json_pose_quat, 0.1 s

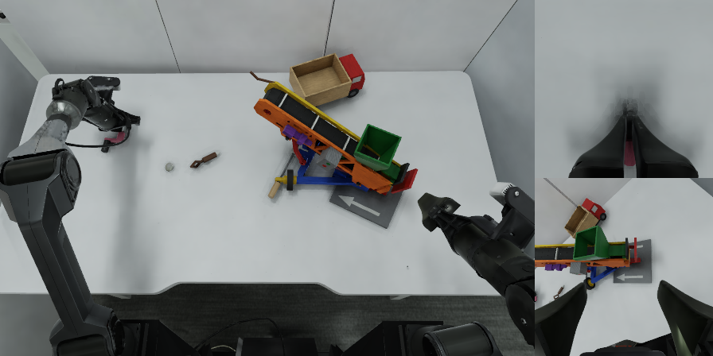R 197 -276 257, 70 11 -71, -35 -81 -48, 76. L 508 388 17, 26 -3 -97, -10 -100 0, 6. Camera 2 -3 847, 40 2 -92, 1 -100 -2
{"right": {"position": [0.197, -0.276, 0.257], "rotation": [0.165, -0.884, 0.265, -0.347], "gripper": 0.076}, "left": {"position": [0.508, 0.388, 0.017], "rotation": [0.007, 0.990, -0.049, 0.131], "gripper": 0.006}}

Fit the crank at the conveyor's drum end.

{"right": {"position": [0.224, -0.252, 0.275], "rotation": [0.199, -0.884, 0.232, -0.355], "gripper": 0.041}, "left": {"position": [0.507, 0.386, 0.039], "rotation": [0.010, 0.990, -0.047, 0.131], "gripper": 0.000}}
